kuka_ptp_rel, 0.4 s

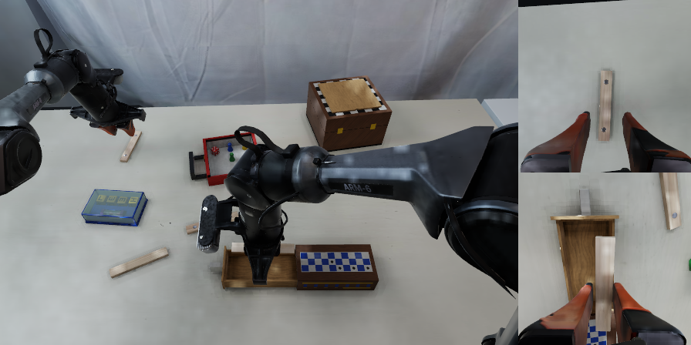R joints 53 105 -66 -8 53 -28, 232 -38 71, 15 -3 -99, 99 -8 15, 17. L joints 8 141 -124 -5 60 9, 564 288 68, 33 -5 -94, -13 -99 1, 34. Camera -75 -37 592, 68 0 -73, -3 -100 -3

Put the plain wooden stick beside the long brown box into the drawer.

R: PTP_REL {A1 0.74, A2 0.77, A3 1.48, A4 -0.84, A5 -2.60, A6 0.34}
R: GRIP(0.0)
L: GRIP(33.9)
